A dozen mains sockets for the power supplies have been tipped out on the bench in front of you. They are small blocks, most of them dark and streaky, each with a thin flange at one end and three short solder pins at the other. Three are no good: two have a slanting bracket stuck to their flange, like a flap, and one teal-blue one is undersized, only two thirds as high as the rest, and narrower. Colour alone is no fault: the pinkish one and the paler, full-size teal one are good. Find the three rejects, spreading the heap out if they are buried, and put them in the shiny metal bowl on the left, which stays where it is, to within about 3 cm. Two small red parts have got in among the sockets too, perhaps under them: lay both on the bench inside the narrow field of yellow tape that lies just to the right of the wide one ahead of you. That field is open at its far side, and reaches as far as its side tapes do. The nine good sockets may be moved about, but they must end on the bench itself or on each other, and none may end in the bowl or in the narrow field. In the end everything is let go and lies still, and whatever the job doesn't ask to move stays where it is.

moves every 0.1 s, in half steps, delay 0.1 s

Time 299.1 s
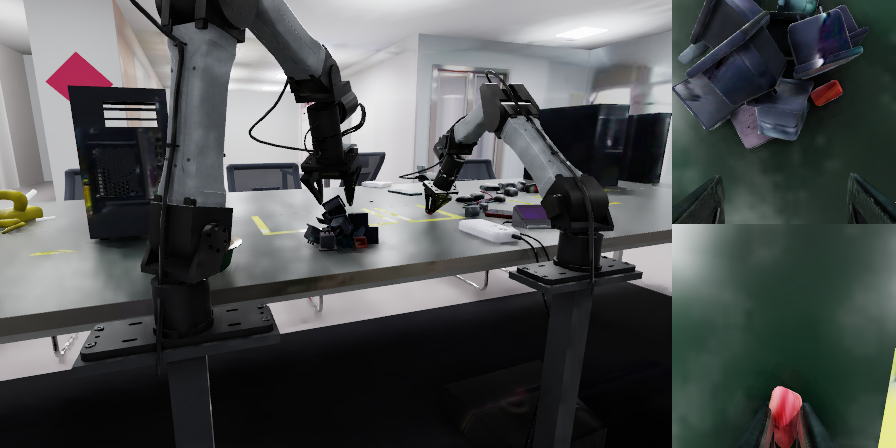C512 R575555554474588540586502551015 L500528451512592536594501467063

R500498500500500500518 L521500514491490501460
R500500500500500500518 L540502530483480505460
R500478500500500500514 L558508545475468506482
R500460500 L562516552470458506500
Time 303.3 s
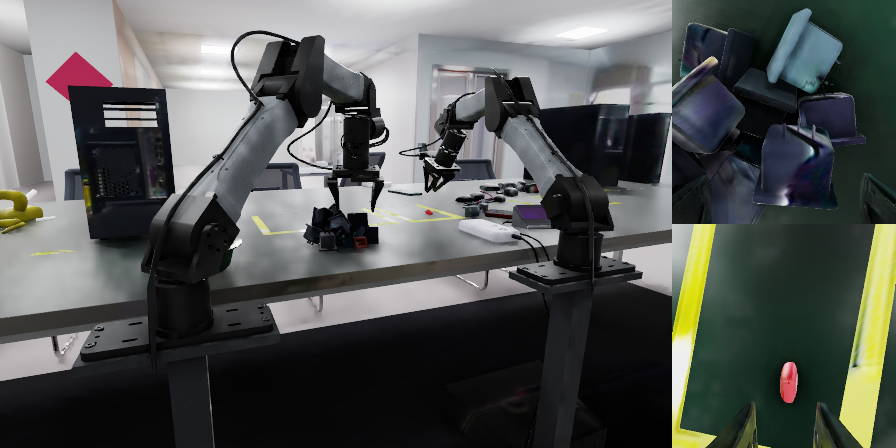C512 R575537554474588539586502551031 L510536469499599511600501495067

L507534498500508500500
L506544496497506501500
L506546496
L506532496
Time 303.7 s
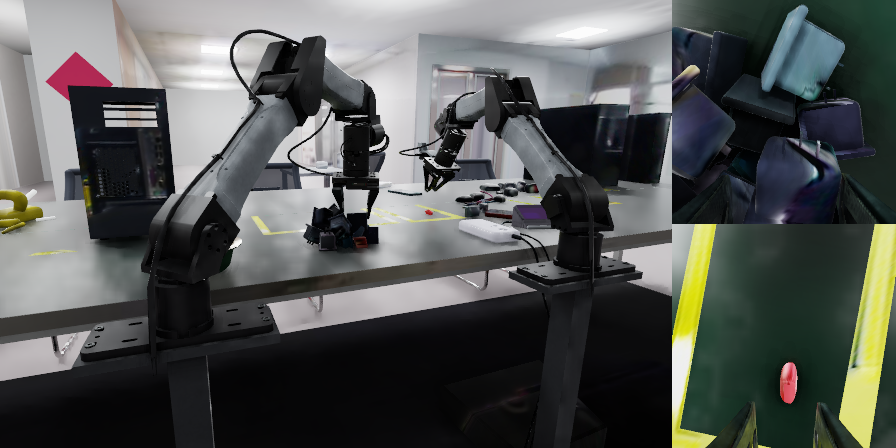C512 R575537554474588540586502551031 L511541470500599512600501492055

L505522493
L506514496
L506512496
L507510498
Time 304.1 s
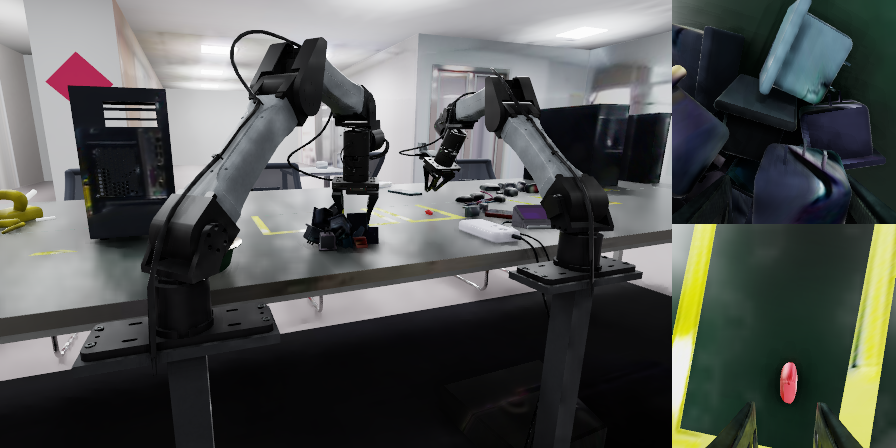C512 R575537554474588540586502551031 L510543469499599511600502492055

L507510498
L505508498
L505508498
L503508497
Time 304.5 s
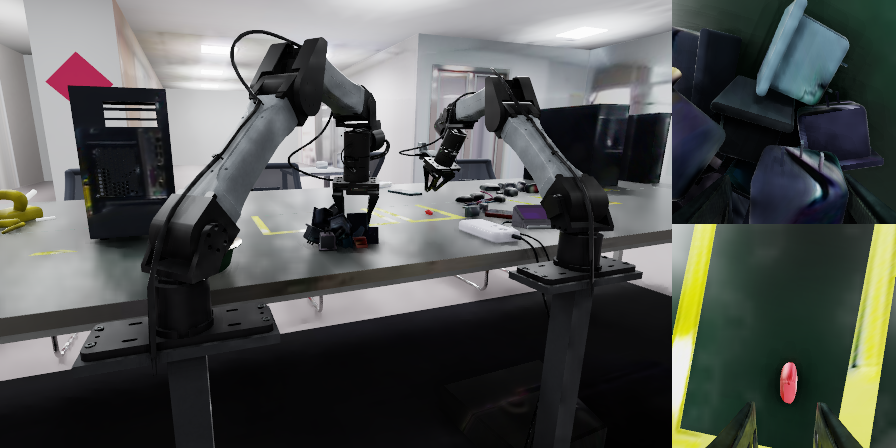C512 R575537554474588540586502551031 L511543469499599512600502491055

L503506497
L501506498
L501506498
L500506500
hold
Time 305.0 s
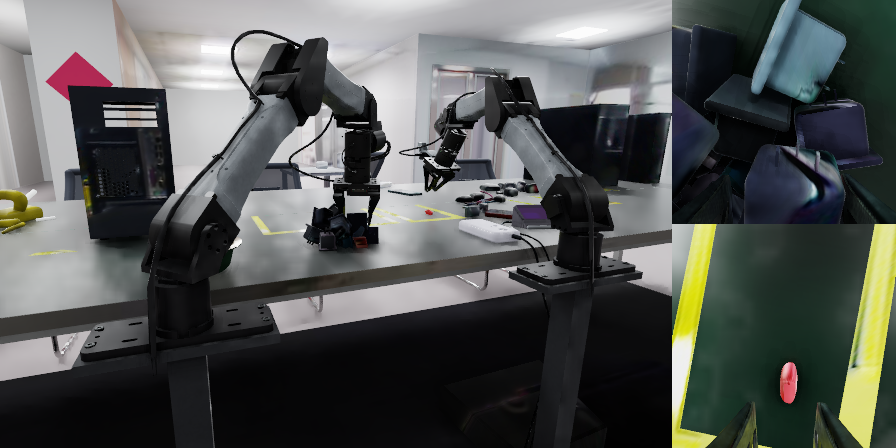C512 R575537554474588540586502551031 L511543469499599511600502491055

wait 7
L500502500500500500460
L500502500500500500460
L498504499500500500460
L498504499500500500460
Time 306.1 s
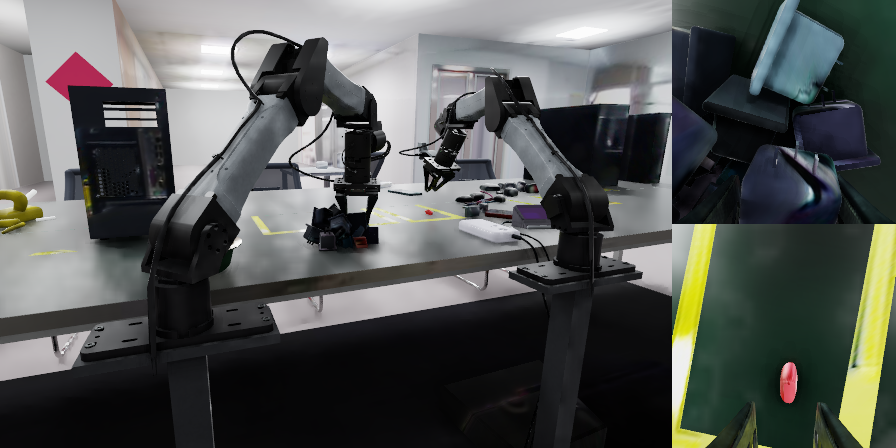C512 R575537554474588540586502551031 L511543469500599512600501490045

L499502497500500500460
L499474497
L497446497
R484500473497502501510 L501398503505500498490
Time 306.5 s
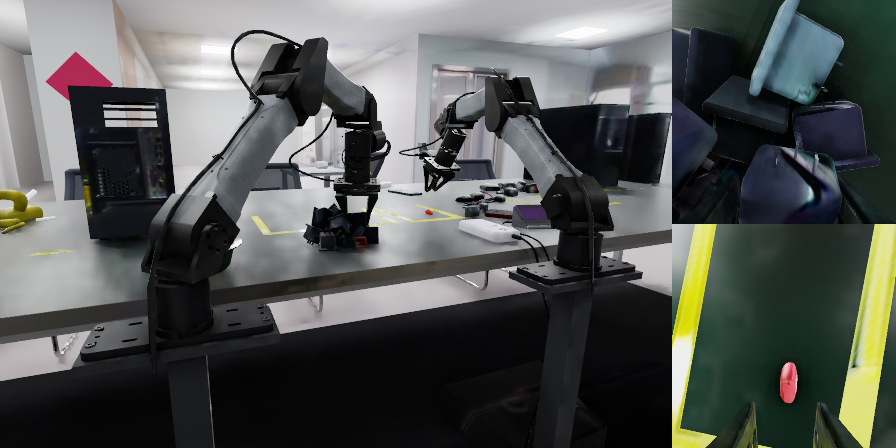C512 R575537554474588540586502551031 L511542468499599510600502490045

R468498446494504500510 L508362513515500493490
R444492403488508498505 L494372511526500488490
R417480376486508497500 L478398501530502487490
R404478359486512497500 L429434466532506493490
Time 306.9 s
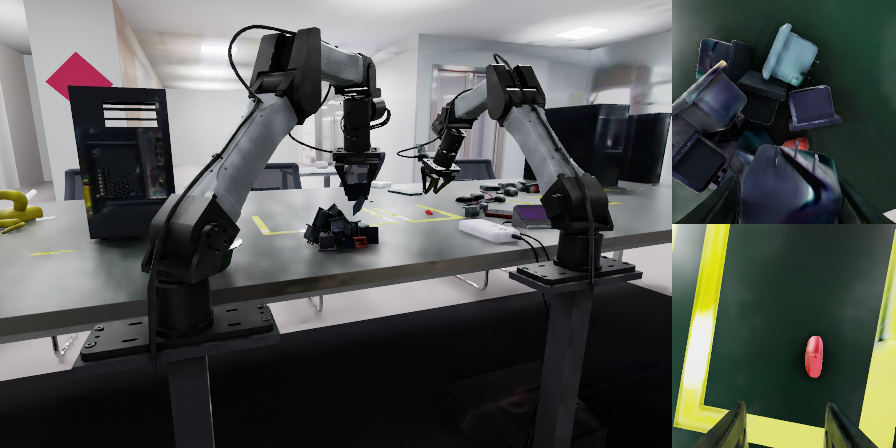C512 R571537544476590536587503550041 L511526469502599516599499490045

R409482358486514497500 L392442446538510495490
R418492357483520494500 L355450430541510498490
R424498358481522493500 L345460429544512501490
R425504354481522493500 L348478426541514504490
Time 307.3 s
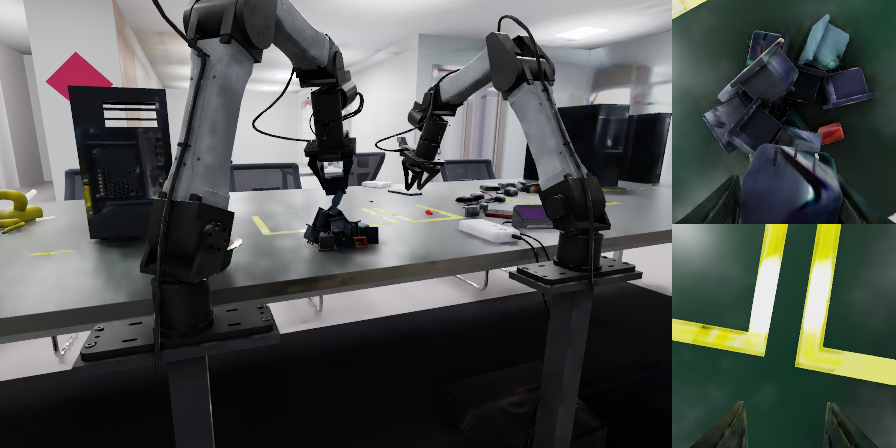C512 R553532521478593530587505549041 L496521460509593536599496486045

R426506352481522493500 L353490423538516505490
R428510353481524493500 L359498426535518502490
R428512353481524493500 L365504426535522498490
R430518353481524493500 L373508428534526495490
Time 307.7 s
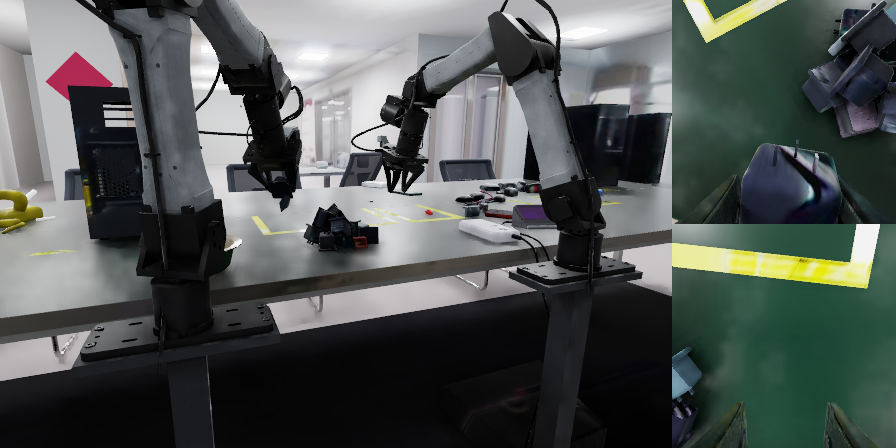C512 R538531496482596522589506544041 L469521448509583555599500484045

R432520354484524492500 L384514428532528494490
R433524357486524493500 L397514431532532493490
R434526359486524493500 L407512434534536493490
R452524385488524493500 L438514454534536495490
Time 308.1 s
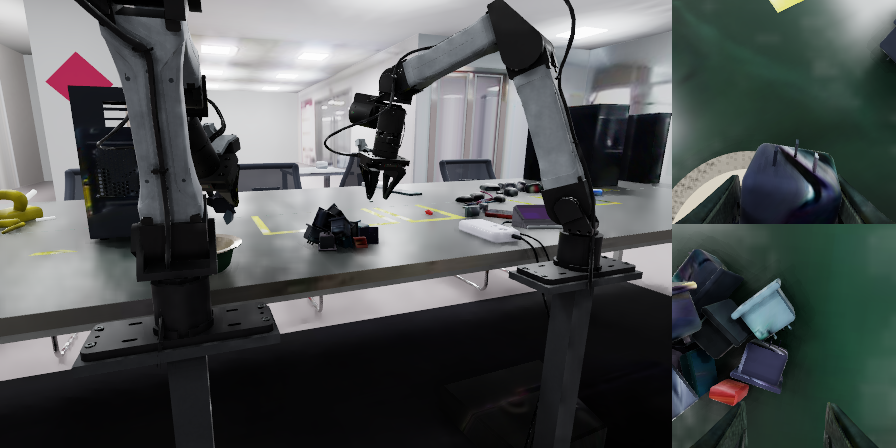C512 R521532469486598514591507540041 L440528433514574566598498482045

R467524409489522494500 L468518471533534497490
R490522452494520494500 L498536487524530498490
R502522477496514492500 L511550493514522497490
R509522493498510493500 L516546497510514497490
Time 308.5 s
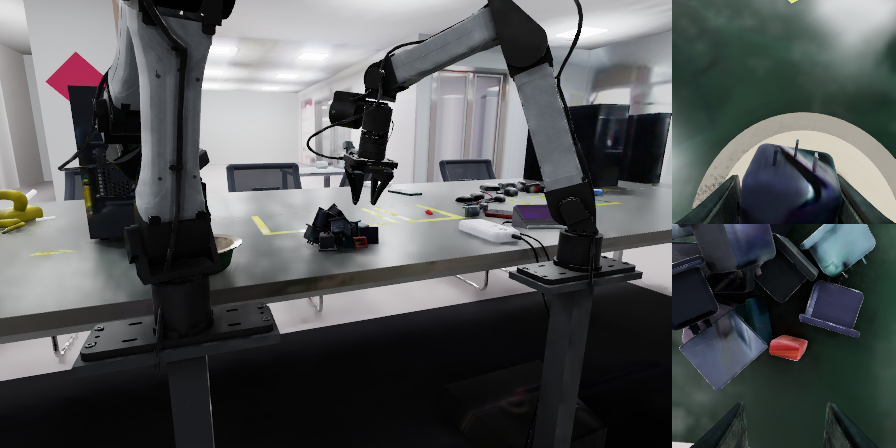C512 R516532458487599511594509533041 L434535430522566572596501471045

R510522495498506493500 L511540498506508496490
R508522495498504493500 L510520497504504495490
R508522495498504493500 L508506496504504495490
R508522495498502493500 L504494499506504496490
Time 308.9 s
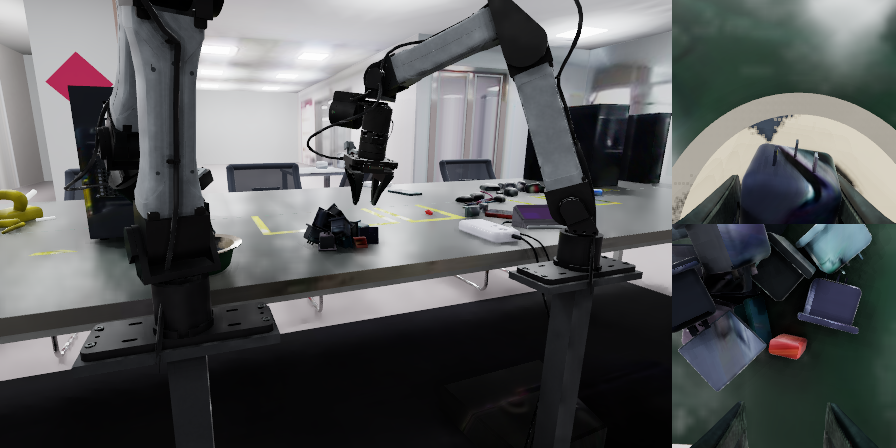C512 R516532458487599511595509531041 L436541430524565572595500469045

R508520495498502493500 L504492501505502498490
R508520495498500493500 L502492501
R506514496 L502492501
R503508499 L502492501
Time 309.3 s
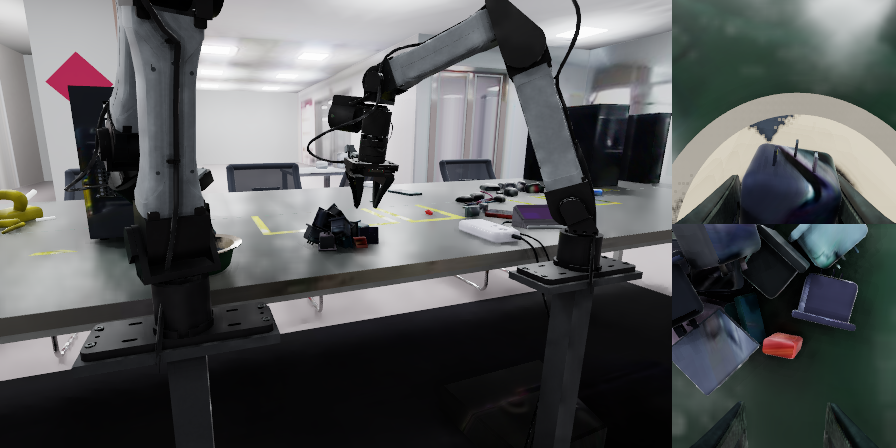C512 R517534458490599511595506530041 L436541430524565572595500468045

L502492501
L500494500
L500496500
hold
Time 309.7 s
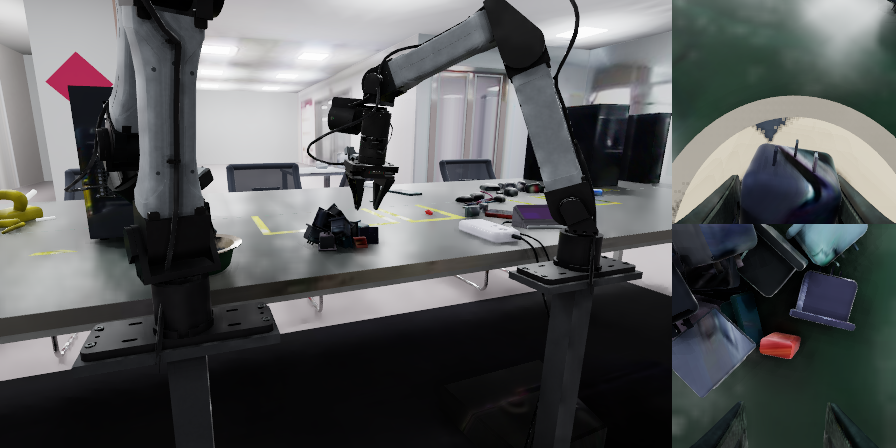C512 R517534458491599511595506530041 L436540430525563573595499468045

hold
hold
hold
hold
R500500500501480503491 L500500500500500500524
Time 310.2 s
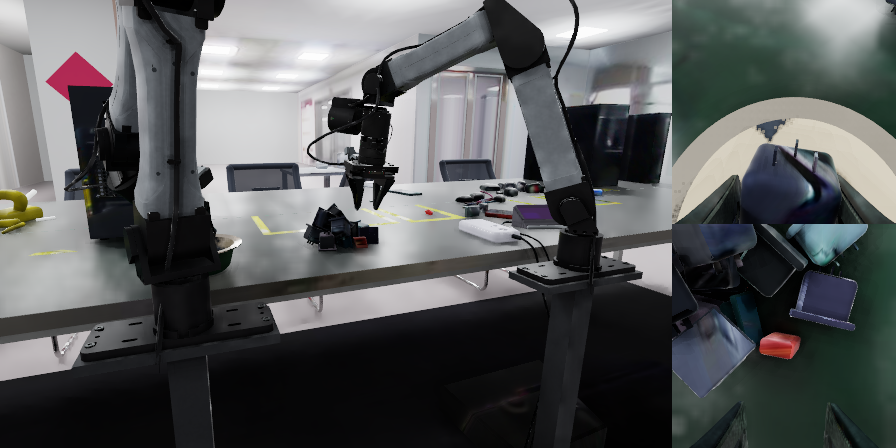C512 R517535458491599511595506530041 L436540430525563573595500468045

R499504502503460503491 L500500500500500500524
R499504504506428506495 L500500500500500500519
R496498505509404510500
R498492506510388512500 L498474495
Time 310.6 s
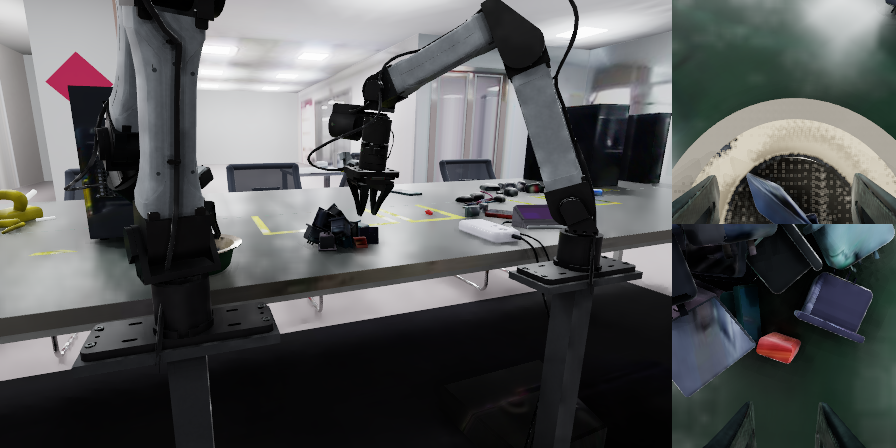C512 R517538457490599510587504550033 L436540430525563574595500468068

R497484508512378515500 L496448492
R494478506511372517500 L494426498485510512500
R492478504512370519500 L490414511472522526500
R489478500511372521500 L488422515453532541500
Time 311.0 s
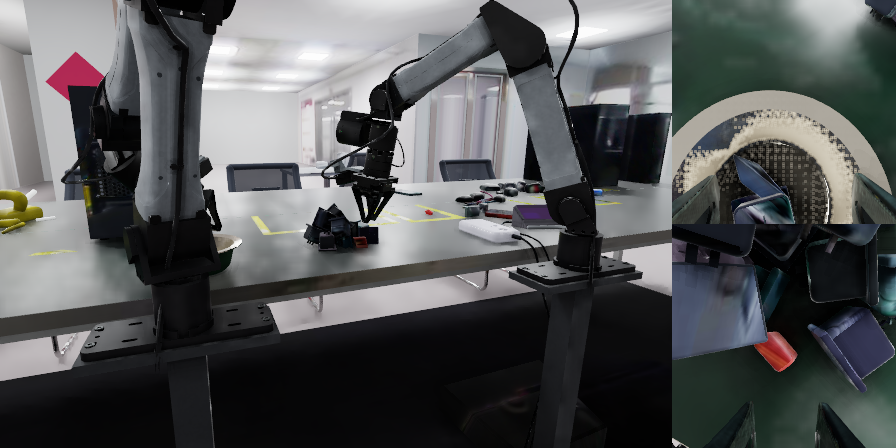C512 R518541459484599505546503589033 L438534426529569566594492467068

R489480500510376520500 L487438512441540551500
R481498500508406520500 L481462510446536550500
R475522499505436517500 L473474509458530546500
R474546497502462511500 L473490505474518535500
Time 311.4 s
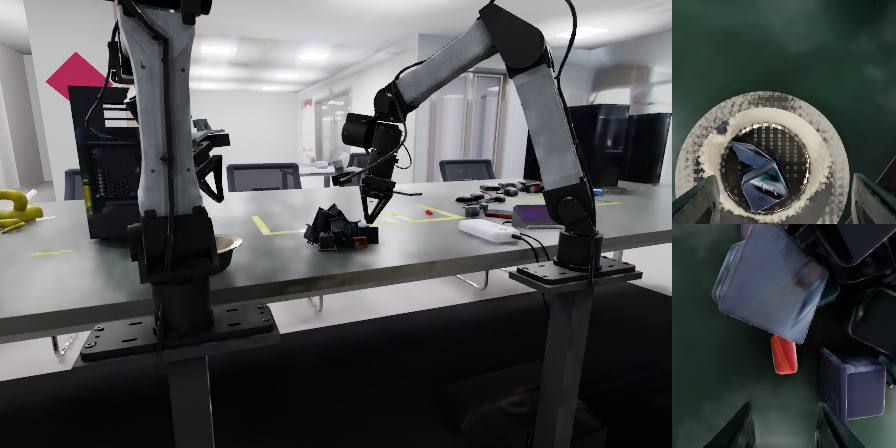C512 R517542461477597499495500600033 L440523427528589536587493450068

R480562491496480505500 L475498506487510525500
R484556490494488504500 L482500502492506516500
R483544489495494507500 L488500504494504511500
R484522490495494507500 L492498505497504508500
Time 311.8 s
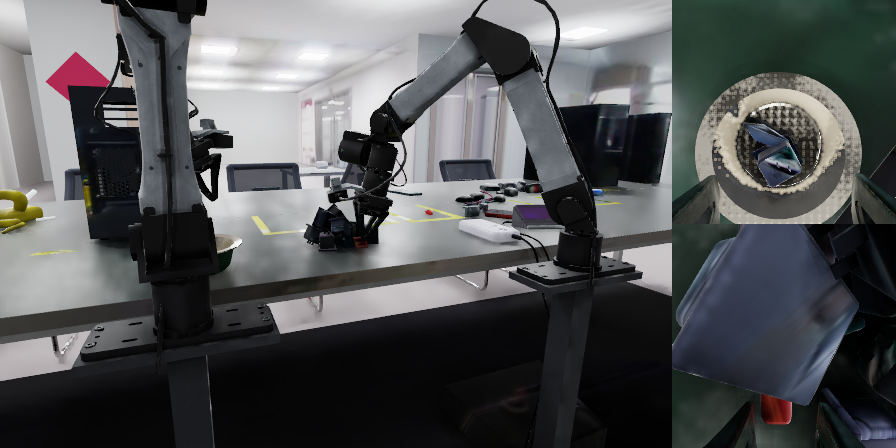C512 R515552461476597498485499599033 L438522427521594528585497447068

R487508489496496505500 L494498506497504508500
R490502492496496505500 L496498505498504506500
R489500494496496505500
R489498494496496505500
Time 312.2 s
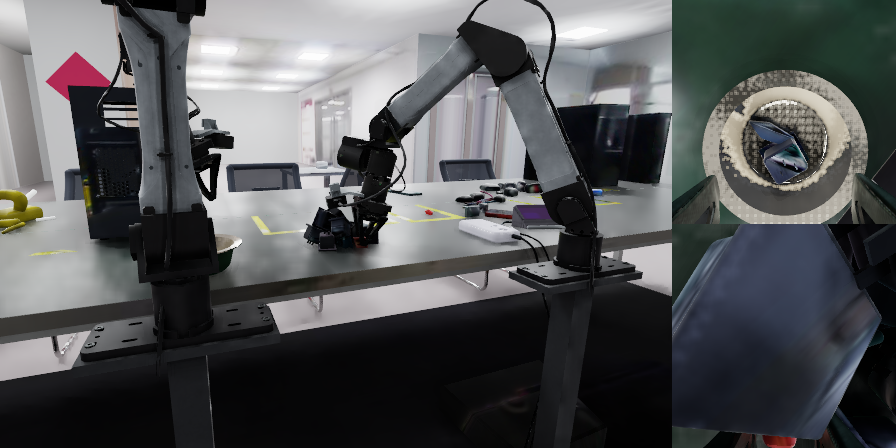C512 R514554461476597497484499599032 L437522428518594527584499446068

R489498494496496505500
R489496494496498505500
R491496497498498506500
R492496499
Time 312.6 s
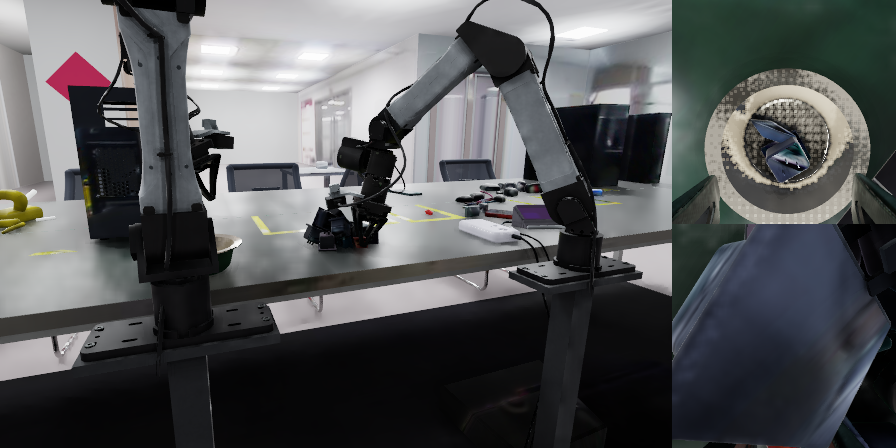C512 R514554460475597496483500599032 L437522428518595527584500445068

R496496499
hold
hold
hold
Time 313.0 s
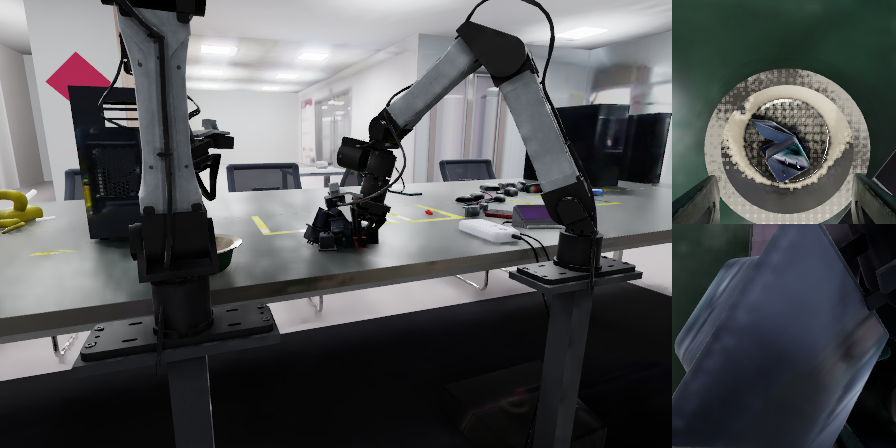C512 R513554460474596495483501599032 L437522428518595527584499445068

R499498502500500500468
R499498502500500500468
R499498502500500500486
R499498502500500500486
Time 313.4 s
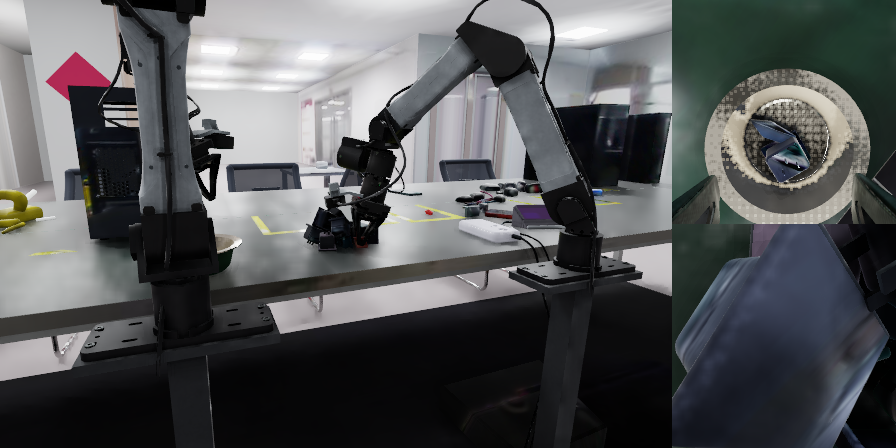C512 R513554460474596495483501598015 L437522428518595527584499445068

R499498502500500500486
R499466502
R499434502
R491384507 L522498516500504500494
R483344513507500511490 L542496532497508501494
R492354540511512517490 L573492558495514502500
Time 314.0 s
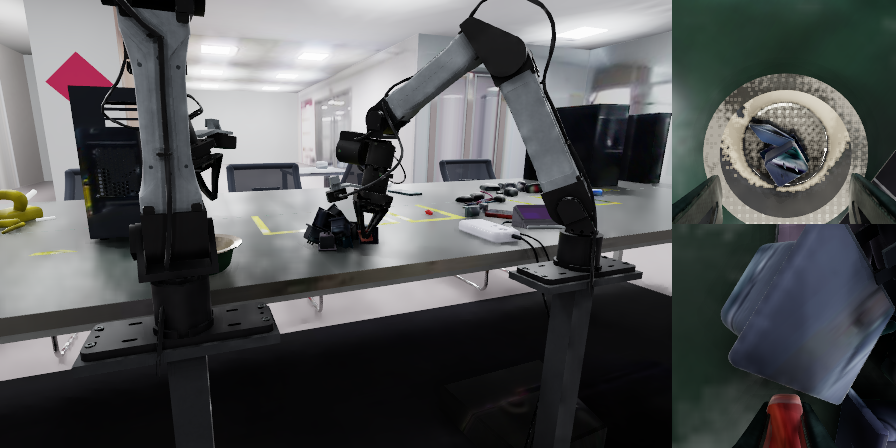C512 R515547458480598490483506598015 L440522429519595526582500443063

R505386563515522518490 L588492574494514506500
R542442600510542512490 L600492583493516508500
R571478634507560509490 L600494583491514507500
R585490654508570507490 L598496587492512510500
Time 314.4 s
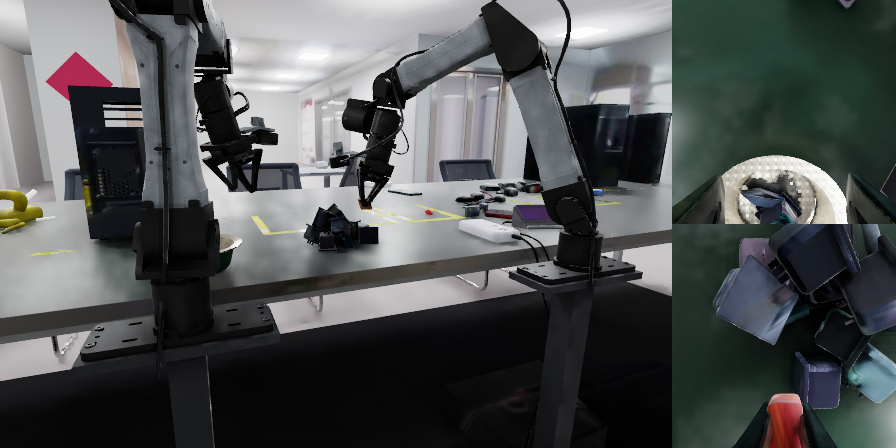C512 R517533468473596497493501600015 L457520442521596521572499430062

R588498655508574507490 L598500589492512510500
R590506652507574505490 L600506589494512511500
R588516655505576504490 L599512591495512509500
R589518660505576504490 L595518590495512509500
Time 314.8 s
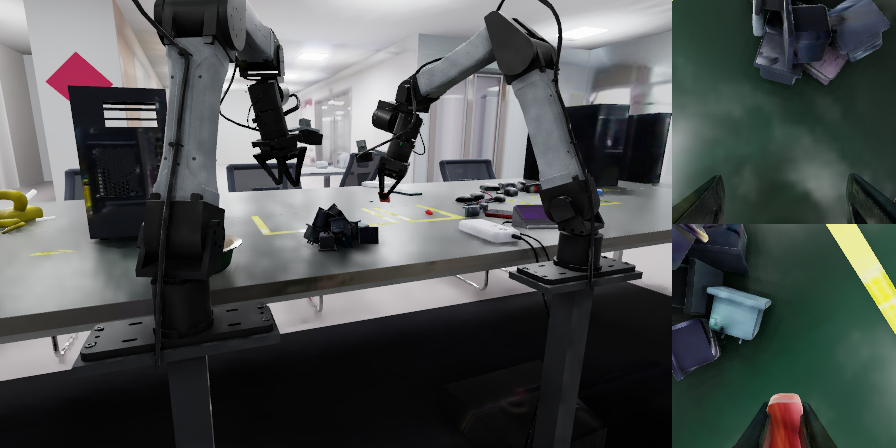C512 R531534492470595511530499595015 L477519458520597514561499421062

R589516660507578505490 L593522589497512509500
R591512660508578503490 L573522573499508508500
R593510661508578503490 L555520558500504506500
R595512662507580505490 L522512533
